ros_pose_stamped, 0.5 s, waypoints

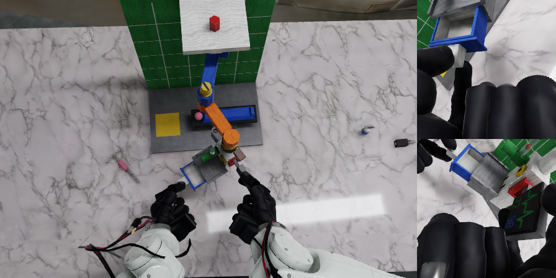R 353 -101 193, 94 35 4, -5 0 100, 41, tips -23 -127 201, -10 -176 195, -30 -137 94, -13 -136 82, 2 -128 80. L 363 39 124, 94 -33 7, 6 -5 -100, 10, tips -24 157 180, -16 163 175, -29 139 86, -18 136 76, 1 130 70. Camera 165 -24 1124, 29 0 -96, -2 -100 0
right_pose: {position: {x: 0.3527, y: -0.1007, z: 0.1934}, orientation: {x: 0.390, y: 0.571, z: 0.590, w: 0.418}}
right_gripper: {position: 0.0407}
right_thumb: {thumb_x: -0.0230, thumb_y: -0.1275, thumb_z: 0.2013}
right_index: {index_x: -0.0099, index_y: -0.1765, index_z: 0.1953}
right_middle: {middle_x: -0.0297, middle_y: -0.1375, middle_z: 0.0945}
right_ring: {ring_x: -0.0133, ring_y: -0.1362, ring_z: 0.0825}
right_little: {little_x: 0.0019, little_y: -0.1283, little_z: 0.0802}
left_pose: {position: {x: 0.3635, y: 0.0391, z: 0.1237}, orientation: {x: -0.400, y: 0.551, z: -0.603, w: 0.416}}
left_gripper: {position: 0.0096}
left_thumb: {thumb_x: -0.0238, thumb_y: 0.1573, thumb_z: 0.1803}
left_index: {index_x: -0.0164, index_y: 0.1632, index_z: 0.1748}
left_middle: {middle_x: -0.0289, middle_y: 0.1388, middle_z: 0.0855}
left_ring: {ring_x: -0.0179, ring_y: 0.1357, ring_z: 0.0756}
left_little: {little_x: 0.0010, little_y: 0.1302, little_z: 0.0696}

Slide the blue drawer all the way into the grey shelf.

right_pose: {position: {x: 0.3527, y: -0.1005, z: 0.1937}, orientation: {x: 0.390, y: 0.572, z: 0.589, w: 0.417}}
right_gripper: {position: 0.0000}
right_thumb: {thumb_x: -0.0232, thumb_y: -0.1277, thumb_z: 0.2013}
right_index: {index_x: -0.0102, index_y: -0.1769, index_z: 0.1955}
right_little: {little_x: 0.0019, little_y: -0.1284, little_z: 0.0801}
left_pose: {position: {x: 0.3733, y: 0.0266, z: 0.1229}, orientation: {x: -0.392, y: 0.559, z: -0.602, w: 0.414}}
left_gripper: {position: 0.0000}
left_thumb: {thumb_x: -0.0245, thumb_y: 0.1581, thumb_z: 0.1800}
